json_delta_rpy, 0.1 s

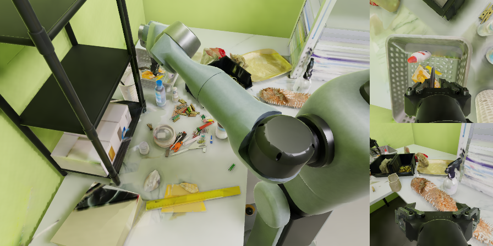R 300 -321 128, 78 24 -57, 27 -96 -4, 103. L 758 314 55, 35 -1 -94, -81 49 -31, 24. Camera -179 441 875, 58 -17 -80, -28 -96 0

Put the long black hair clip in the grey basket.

{"left": {"position": {"x": 0.6, "y": 0.5, "z": -2.1}, "rotation": {"roll": -0.2, "pitch": -0.1, "yaw": 0.1}, "grip": 0.00}}
